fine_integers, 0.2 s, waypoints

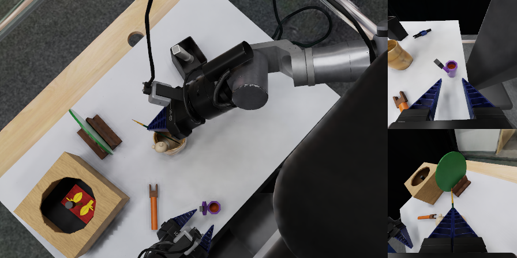R 352 17 107, 41 71 -57, 66 -66 -35, 3. L 117 93 44, 0 -84 -54, -100 0 0, 53. Camera 176 60 995, 11 -12 -99, -74 -68 0
35183,1722,10703,-22332,-7006,-8980,310,11701,9324,4431,16154,-16211,8761,5331

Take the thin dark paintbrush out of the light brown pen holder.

35878,1949,13403,-22277,-7002,-9080,0,11699,9325,4429,16139,-16216,8759,5434
